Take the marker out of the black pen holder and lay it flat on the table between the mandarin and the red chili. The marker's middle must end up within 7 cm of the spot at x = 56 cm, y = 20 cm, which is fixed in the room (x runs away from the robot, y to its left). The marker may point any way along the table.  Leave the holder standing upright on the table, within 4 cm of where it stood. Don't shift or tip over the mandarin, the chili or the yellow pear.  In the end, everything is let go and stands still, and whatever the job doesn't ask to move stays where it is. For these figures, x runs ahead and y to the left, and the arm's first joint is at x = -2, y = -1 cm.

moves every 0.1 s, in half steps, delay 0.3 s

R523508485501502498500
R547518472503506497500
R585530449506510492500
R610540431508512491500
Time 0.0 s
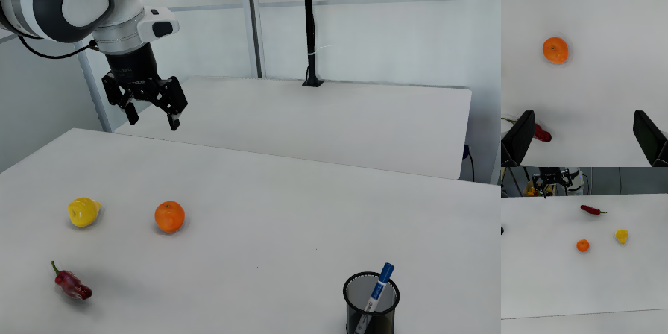C532 R445592430500598518592507462089e378537319

R623544415512512489500
R624544408512514489500
R618542406513514487500
R613540409516516487500
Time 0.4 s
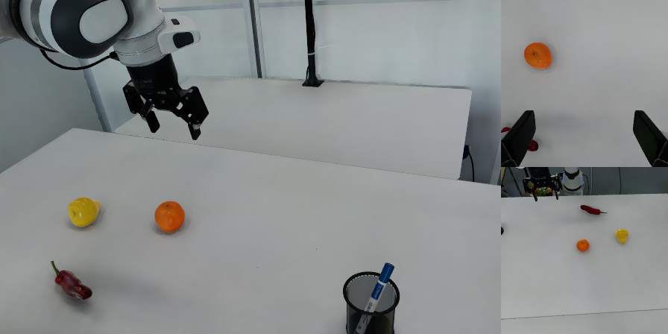C532 R457596425504598521590506457089e379537318

R609540414516516487500
R608540415517516489500
R609540417517516489500
R613540418517518486500
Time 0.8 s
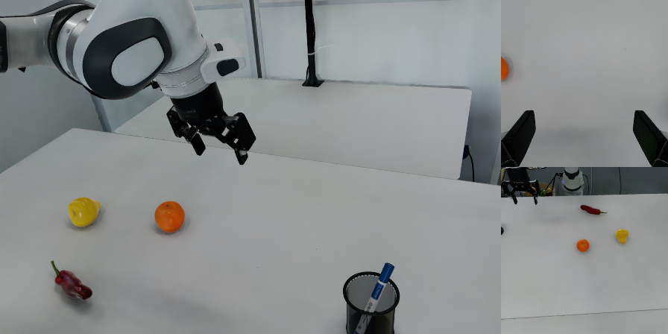C532 R479604412513596525586502449089e380537315

R618542419517518486500
R621546424516518487500
R625550425516516487500
R629550428513516487500
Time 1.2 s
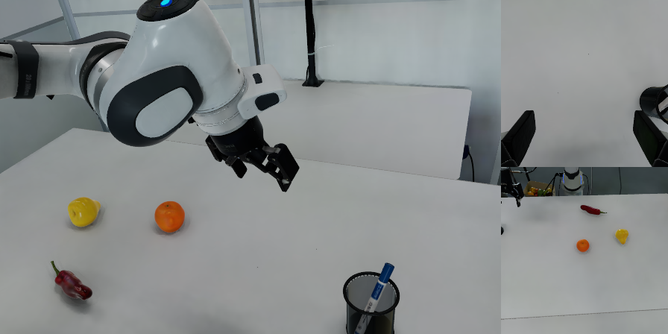C532 R497610399523592531580500440089e382537314

R630556429513516487500
R632560433512516486500
R627566445510514488500
R622570454509512489500
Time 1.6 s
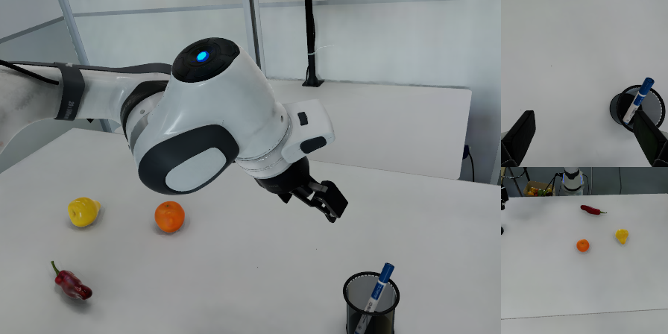C532 R515618387532588535573501432089e388539316

R599566476508508491500
R577560492505506491500
R550536506504502493500
R529514512502500494500
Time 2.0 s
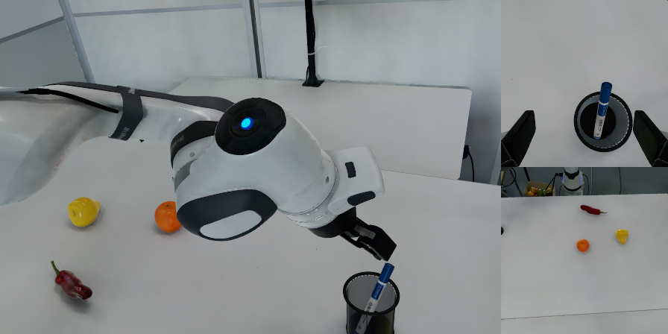C532 R530627378539584537568501426089e395542320

R519496511
R515488507
R513488503
R512490502
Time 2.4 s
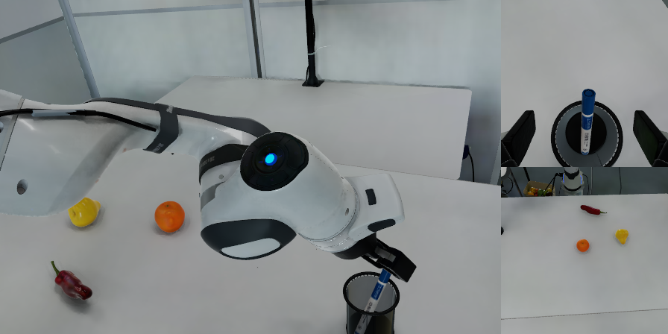C532 R537636376542583536565500424089e402547325

R510494501
R507498501
hold
hold
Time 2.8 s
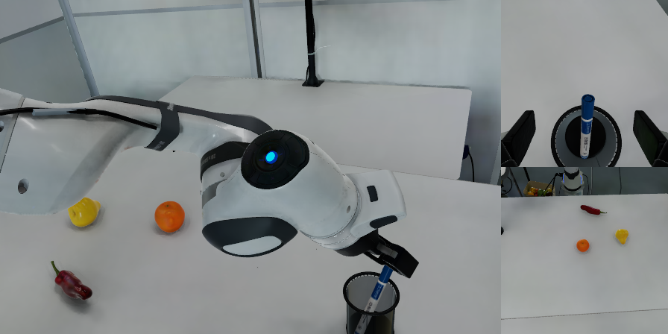C532 R539634377543582537565500424089e403547325

hold
hold
hold
hold
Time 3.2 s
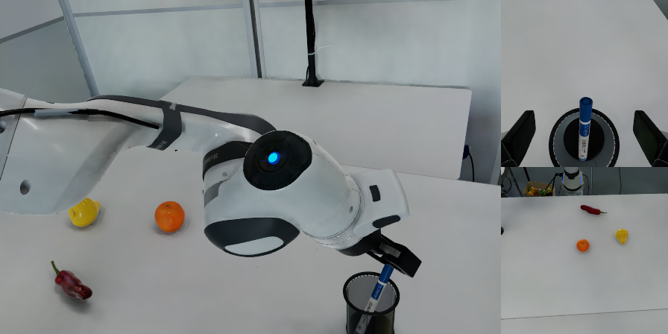C532 R539634377543582538566500424089e403547325

hold
R502518504
R506536508
R509554511
R517562511
R518556510
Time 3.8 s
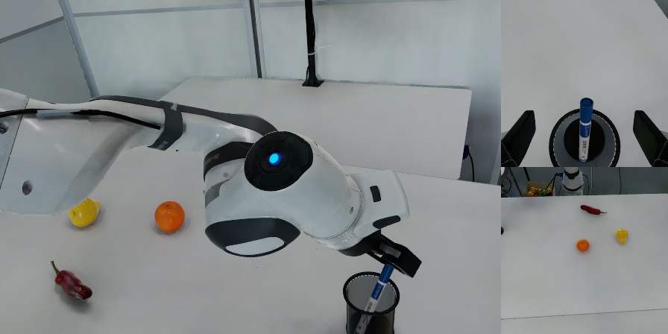C532 R539635377543582538566501425089e404547325

R518544510
R515524507
R512508505
R507498501
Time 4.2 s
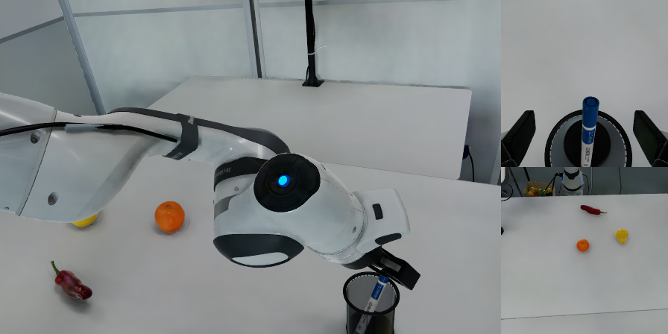C532 R540644379542582538566501425089e407550327

R506494500
R504496498
hold
hold
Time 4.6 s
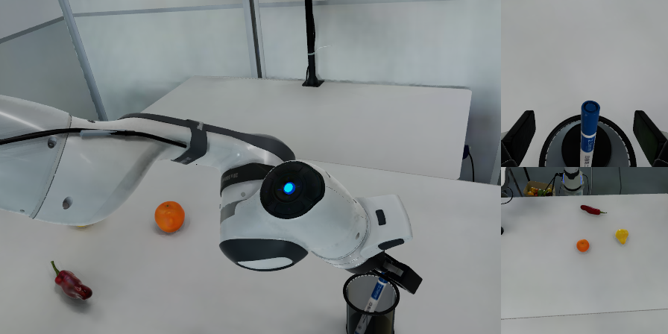C532 R541647380542582538566501425089e409552329

hold
hold
hold
R497502500500500500460
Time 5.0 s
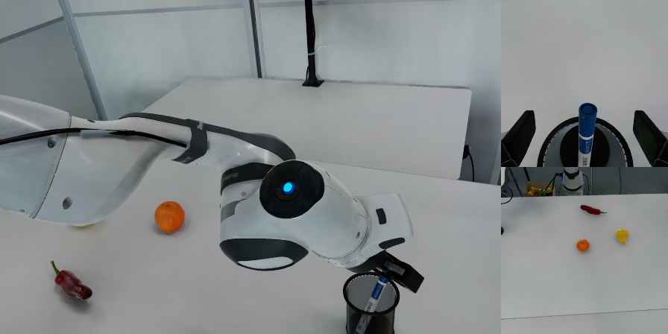C532 R542646380543582538566500425089e409552329

R497502500500500500460
R498502499500500500460
R498502499500500500460
R498502499500500500460
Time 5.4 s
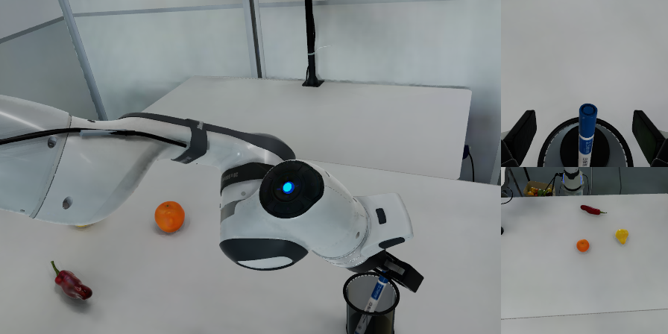C532 R542646380543582538566500425079e409552329

R498500499500500500460
R497500500500500500464
R497500500500500500479
R497500500500500500484
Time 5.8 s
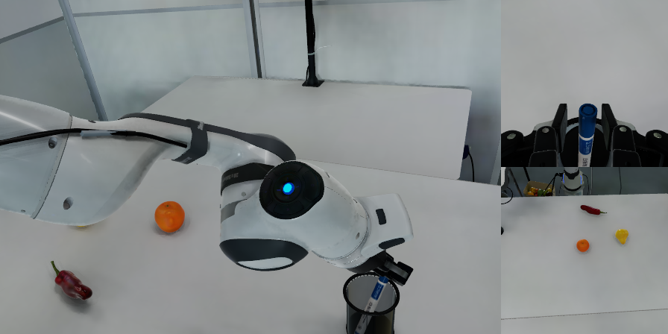C532 R542646380543582538566500425028e409552329

R497500500500500500484
R497500500500500500484
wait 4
R500480503
R505460507
R511424512
R517392517
R519366521
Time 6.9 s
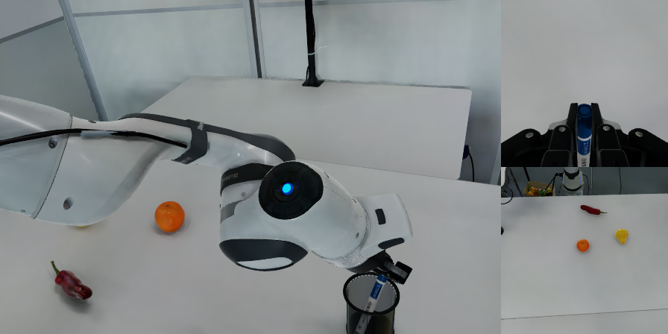C532 R542646380544582538566500424015e409552328

R519354521
R502358528499502507490
R483368536498504506490
R458404541498504506490
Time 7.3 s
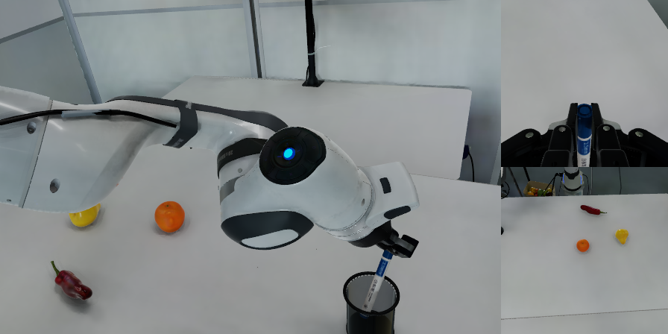C532 R544635382545581539567499425015e407550328

R437438544498504506490
R447470526496506507490
R464490506496506507490
R481498489495506506490
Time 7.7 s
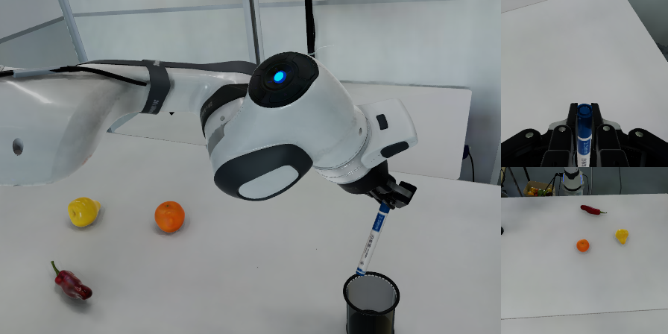C532 R543614389544580540568500426015e403547326

R490500481496506505490
R491498482496506505490
R490496487496506505490
R489494491497504503490
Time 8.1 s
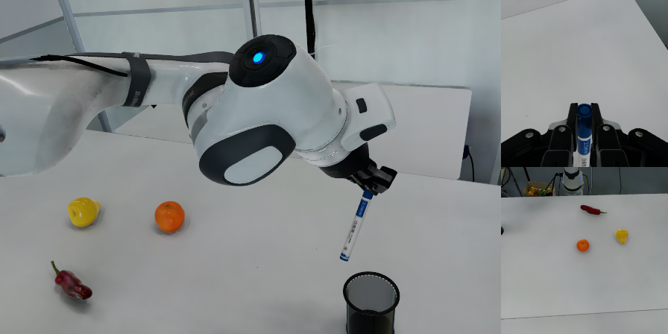C532 R538611393543580540568500426015e400546325

R490494497
R493498499
hold
hold
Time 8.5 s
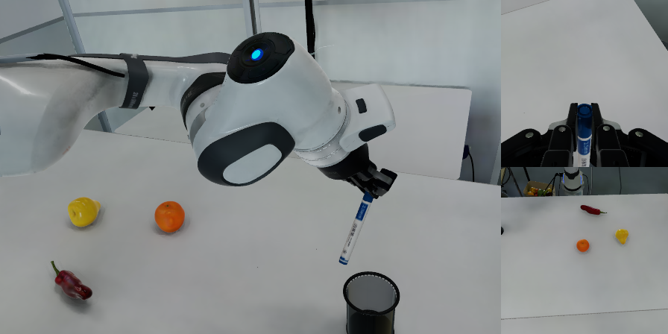C532 R538611391543582538566500425015e399545325

hold
hold
hold
hold
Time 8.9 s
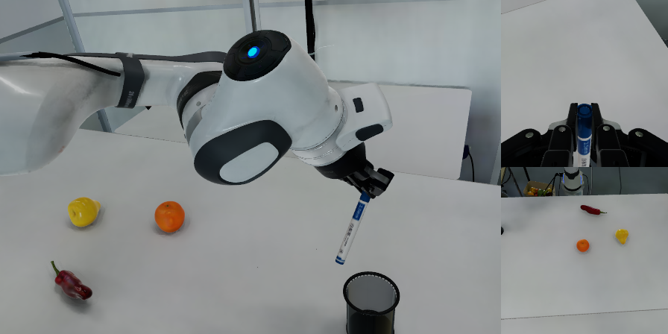C532 R537611391543582538566500425015e398545325

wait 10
R477506515496502505490
R450514529495504509490
R413522545493506515490
R384528554490508521490
R363530555489510525490
R353530551487512528490
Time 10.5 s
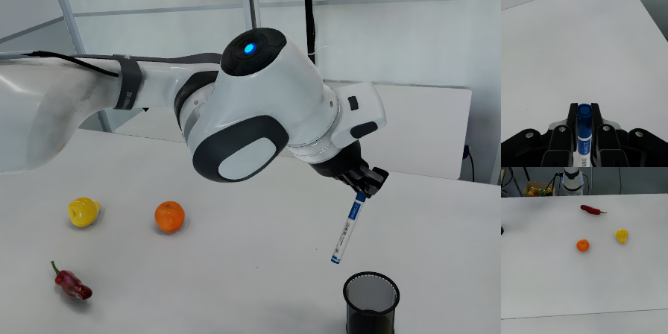C532 R534612393542583536565500424015e398544325

R351530547486512530490
R351530547484514531490
R352532548484514531490
R355532551484514531490
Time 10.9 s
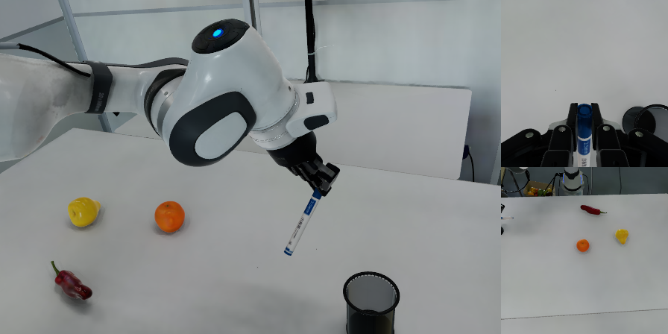C532 R516618404533590528562502422015e393543326

R357532552483514533490
R358530554481516531490
R363526557480516533490
R368526561479516532490
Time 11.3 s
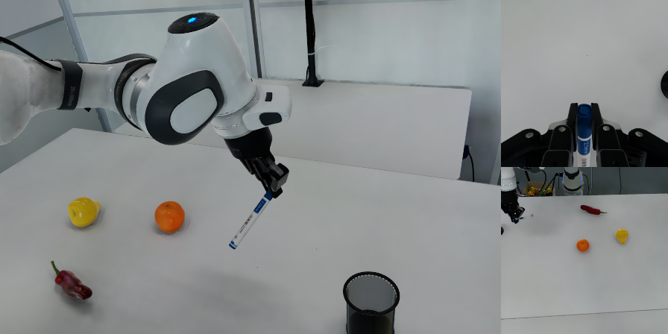C532 R497622412521596520558504418015e389542326

R372530565480516530490
R376534571480516530490
R375538575481514531490
R374538579482514534490
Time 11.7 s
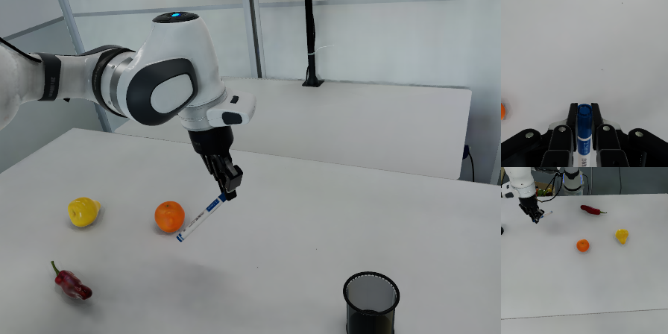C532 R472627421504600507551504414015e387542330

R372536581483514533490
R371534582483516533490
R370534584484514531490
R370534584486514530490
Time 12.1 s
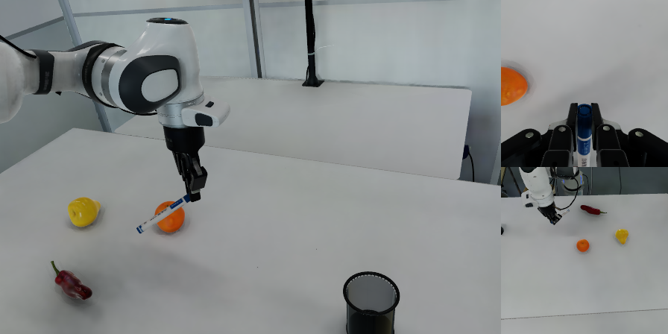C532 R452633430490599497545502411015e387545337

R371536582488512527490
R369540581489512522490
R372552578494508516490
R375562575495506512490
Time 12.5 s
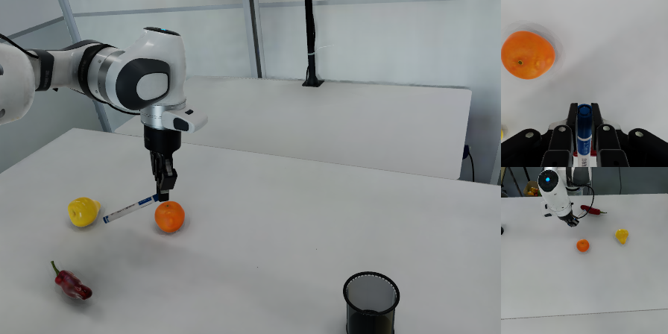C532 R432638440476596490540500408015e387550346

R391580568499506507490
R406596562500506506490
R433602548503506505490
R455604532503506505490
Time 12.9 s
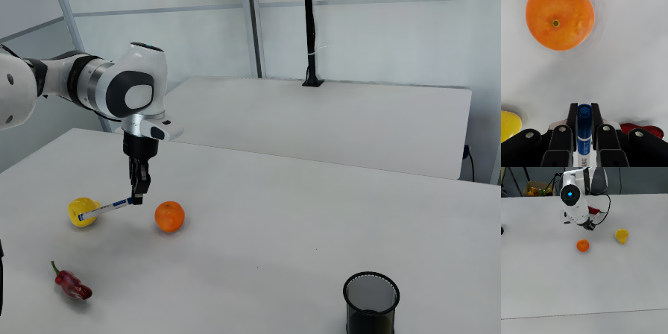C532 R413646449470594486538498408015e385554353

R475586521503506505490
R484568513503506505490
R488548511503506505490
R487534510503504505490
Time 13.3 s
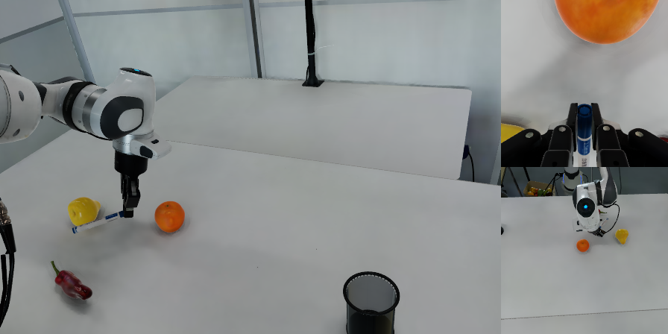C532 R403659455470594485538498408015e384558358

R487526510503504505490
R487522510505504507490
R487520510505504507490
R487520510505504507490
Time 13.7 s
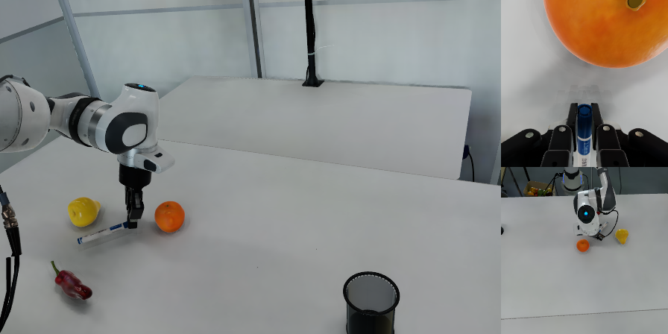C532 R403668456470594485537497407015e384561361

R487518510505502507490
R488516508503502505490
R488516508503502505490
R488514508505502507490
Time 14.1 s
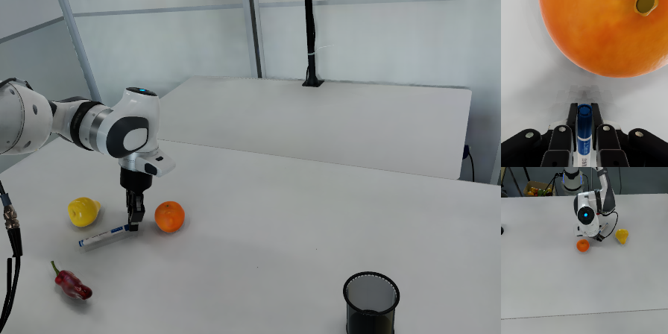C532 R403671456470594486537497407015e384562361

R487512510505502507490
R487508510505502507490
R488506508505502507490
R488506508505502507490
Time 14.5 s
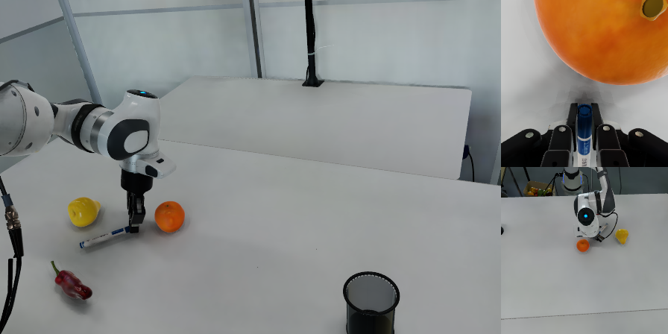C532 R403672456470594485536497407015e384562362

R488506508505502507490
R491506505503500505490
R495504503
hold
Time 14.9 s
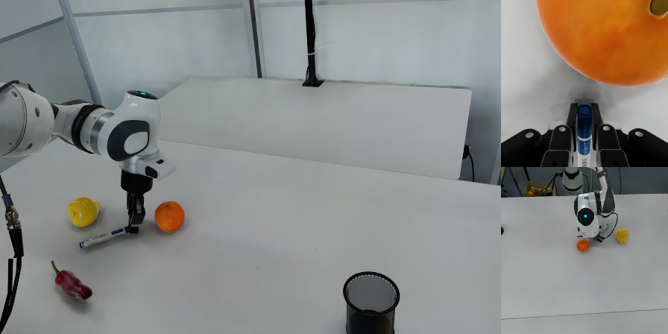C532 R403672456469594486536498407015e384562362

hold
hold
hold
hold
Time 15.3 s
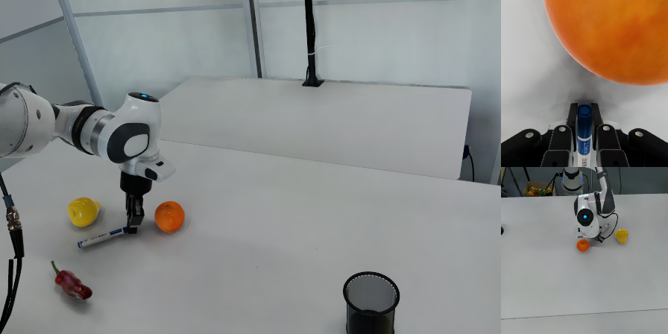C532 R401673457467594487536500407015e385562362

hold
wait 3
R500498500500500500529
R500498500500500500529
R500496500500500500529
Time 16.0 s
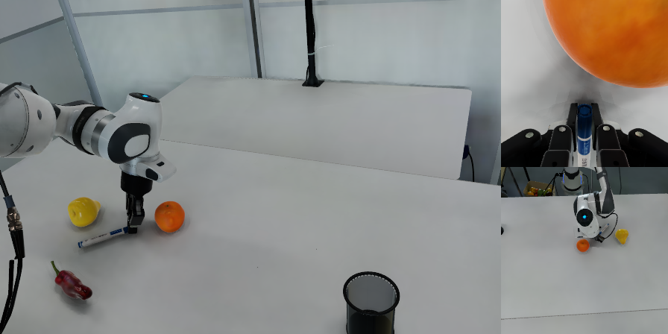C532 R401673457467594487536500407015e385562362

R500494500500500500518
R500476500500500500506
R500458500
R500428497
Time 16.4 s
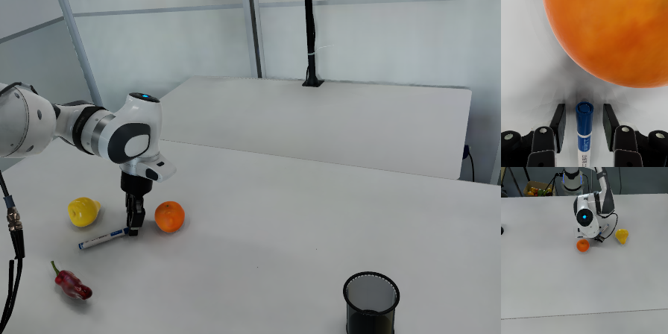C532 R401673457467594487536500407041e385562362

R498404493
R498382490
R500372487
R502382486494504498500
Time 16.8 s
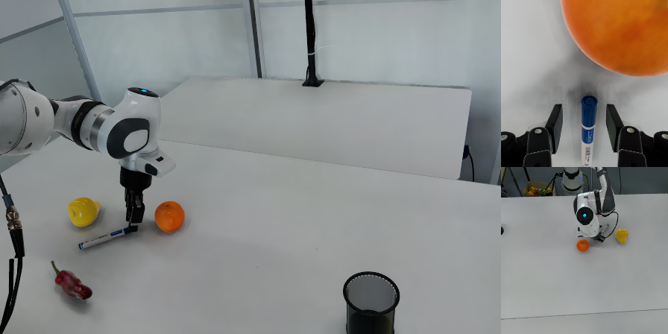C532 R402669458467594489537502407044e385561361

R504400485494504498500
R504436485493504496500
R507468485493504496500
R507490485491506495500
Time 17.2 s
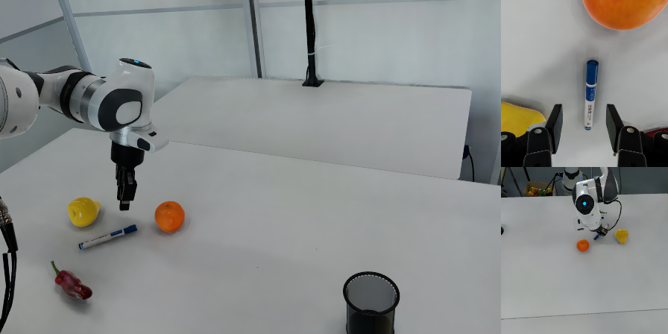C532 R401651459466593490538504407044e384557357

R507498485491506495500
R506498487491504495500
R506498487492504494500
R506498490494504495500
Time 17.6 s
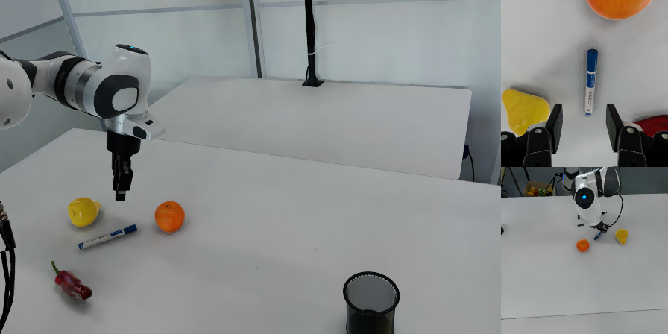C532 R401646459465593490538504407044e384556356

R504496495
R501496498
hold
hold
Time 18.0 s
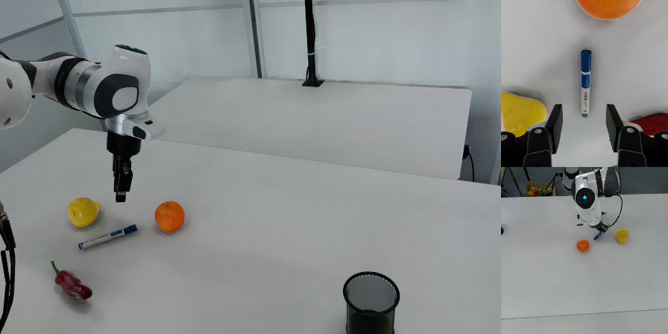C532 R401646457467593488536501407044e384556356

hold
hold
hold
hold
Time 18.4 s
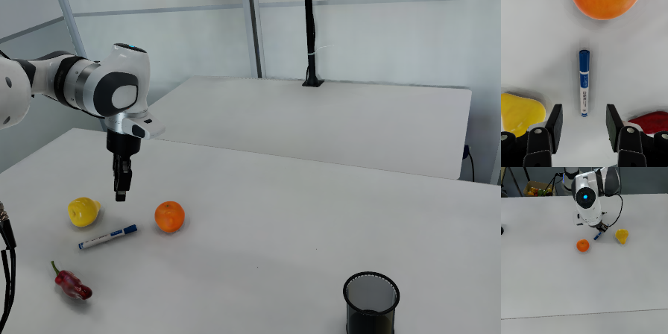C532 R402645457467594487535500406044e384556356

hold
hold
hold
hold
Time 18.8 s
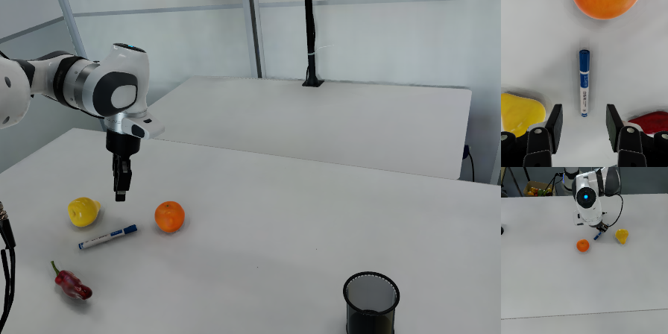C532 R401645457467594487535499407044e383556356

hold
hold
hold
hold
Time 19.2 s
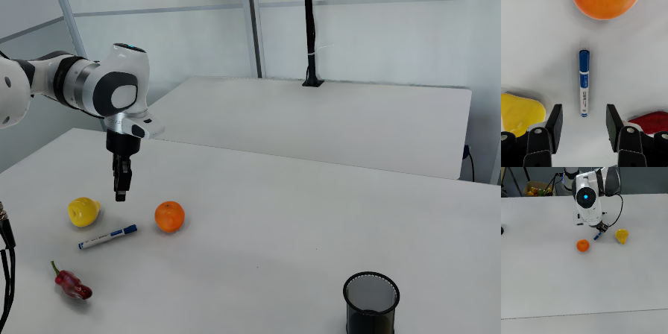C532 R402645457467594487535499406044e383556356

hold
hold
hold
hold
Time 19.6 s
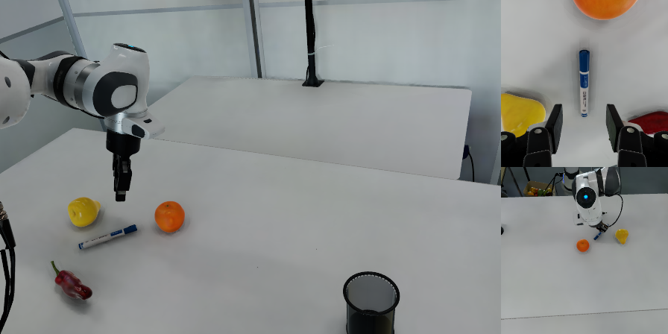C532 R402645457467594487535499406044e383556356

done
